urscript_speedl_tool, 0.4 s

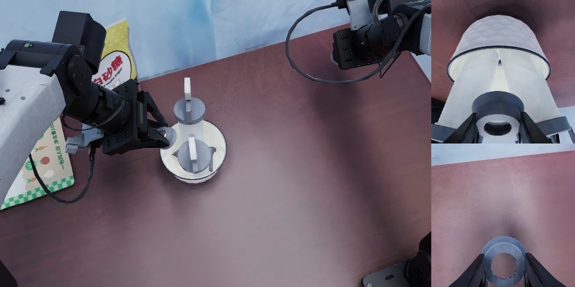R 246 620 476, -12 88 47, 97 0 24, 31. L -90 580 283, 59 81 5, -10 1 100, 31. Camera 710, 0 91 42, 100 0 0

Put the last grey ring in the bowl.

speedl(in_tool([-0.012, -0.027, -0.009, 0.06, -0.05, 0.03]), a=5) # right
rq_move(202) # right
speedl(in_tool([0.007, 0.000, 0.021, 0.01, 0.01, 0.00]), a=5) # left
rq_move(203) # left
